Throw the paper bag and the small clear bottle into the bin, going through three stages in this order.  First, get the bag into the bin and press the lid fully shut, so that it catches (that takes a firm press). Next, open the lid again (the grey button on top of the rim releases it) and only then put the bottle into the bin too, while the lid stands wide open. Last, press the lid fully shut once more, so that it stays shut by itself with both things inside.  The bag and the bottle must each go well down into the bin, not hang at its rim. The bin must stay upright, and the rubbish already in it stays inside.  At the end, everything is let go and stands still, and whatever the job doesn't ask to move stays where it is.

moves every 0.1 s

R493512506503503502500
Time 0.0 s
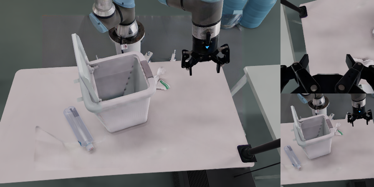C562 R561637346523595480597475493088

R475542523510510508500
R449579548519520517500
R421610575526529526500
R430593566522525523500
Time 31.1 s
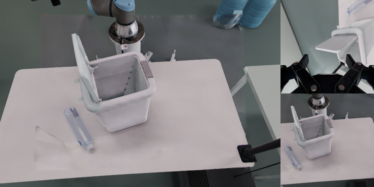C562 R447575355524570433490433426088

R471597435510515481500
R474586444509513483500
R466617437512518478500
R474591454509514483500
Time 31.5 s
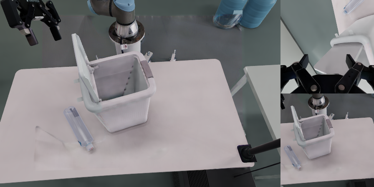C562 R440596341526571435472441424088

R466624451512518477500
R474597464509514482500
R466632465513519476500
R474603476510515482500
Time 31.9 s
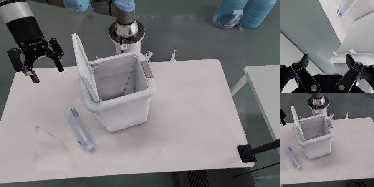C562 R433623330530572437453454425088

R468635480513519476500
R476604488510515482500
R473630495513519477500
R480599499510515483500
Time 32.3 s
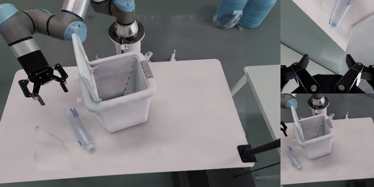C562 R426651327534572440436471429088

R479617508512518479500
R481622516513519478500
R486599515510515482500
R488592519510514483500
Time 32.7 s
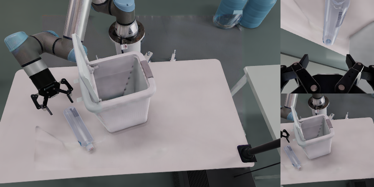C562 R421677329538571441423489438088

R492571517507511487500
R495550513505507491500
R497532509503505494500
R499518505502502497500
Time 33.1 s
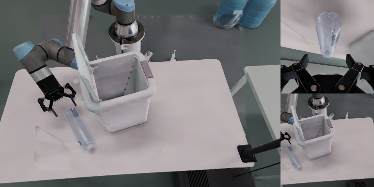C562 R420691332540571441418499443088

R499509503
R500505501
R500503501
R500503501
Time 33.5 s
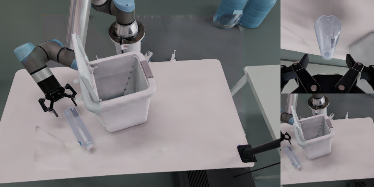C562 R420692333540571442418500443088

hold
hold
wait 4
R500505499
R500511500
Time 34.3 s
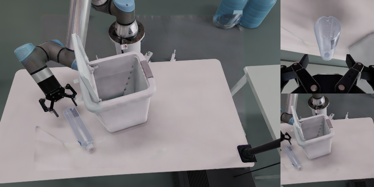C562 R420693333540571442418500443088

R500517500
R500521500
R500523500
R499523500
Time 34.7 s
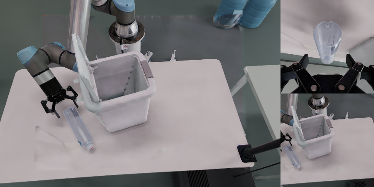C562 R420698333540571442418500443088

R499524500
R500524500
R500524500
R500523500
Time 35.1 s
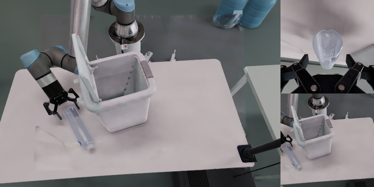C562 R420703333540571442418500443088

R500522500
R500520500
R500518499
R500513499
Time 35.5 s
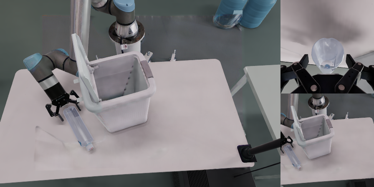C562 R420708333540571442418500443088

R500509500500501500460
R500506500500501500460
R500504500500501500460
R500503500
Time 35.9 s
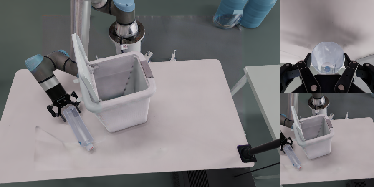C562 R420710333540571442417500444068

R500502499500500500460
R500502499500500500460
R500501500500500500460
R500500500500500500460
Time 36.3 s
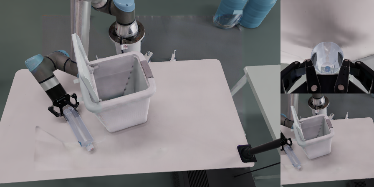C562 R420710333540571442417500444053

R500494500500500500460
R500488500
R500482500
R500477499
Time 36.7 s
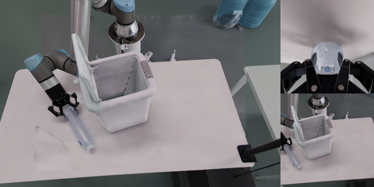C562 R420709333540571442417500444053

R500475499
R500480499
R500486499
R500490499
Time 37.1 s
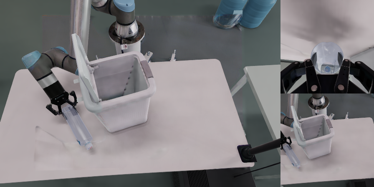C562 R420705333540571442417500444053

R500493499
R500495499
R500496499
R500497499
